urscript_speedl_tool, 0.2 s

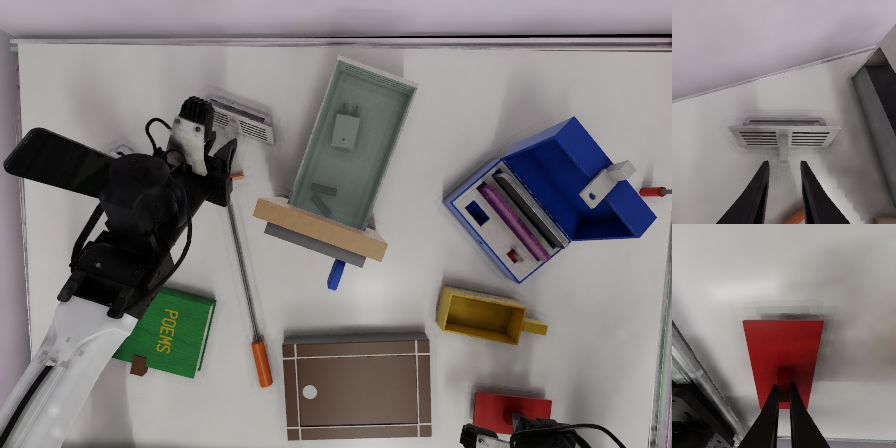R 289 552 -375, 4 100 -5, 8 5 100, 12. L -188 541 79, 25 67 69, 94 1 -35, 31. Camera 599, -2 100 -8, 100 2 0

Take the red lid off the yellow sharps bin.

speedl(in_tool([0.004, 0.003, 0.051, -0.03, 0.02, -0.01]), a=5) # right
rq_move(255) # right
speedl(in_tool([0.000, 0.000, 0.000, 0.00, 0.00, 0.00]), a=5) # left
rq_move(171) # left
